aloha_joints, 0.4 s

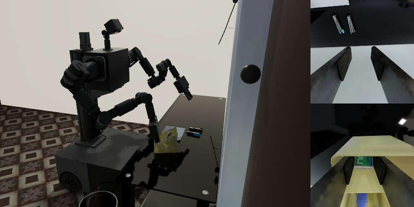R joints 139 -87 30 79 33 -94 39, 440 -219 47, 21 3 -98, -32 95 -4, 30. L joints -129 -96 143 -99 0 106 127, 541 198 230, 57 -1 -82, 2 100 0, 34. Camera 850 -1415 775, -32 88 -34, 94 34 0
[-2.248, -1.674, 2.502, -1.726, -0.005, 1.849, 2.222, 0.40, 2.419, -1.511, 0.520, 1.379, 0.584, -1.644, 0.673, 0.35]

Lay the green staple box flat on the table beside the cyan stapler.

[-2.240, -1.677, 2.511, -1.723, 0.002, 1.845, 2.216, 0.39, 2.460, -1.525, 0.549, 1.452, 0.613, -1.748, 0.704, 0.32]
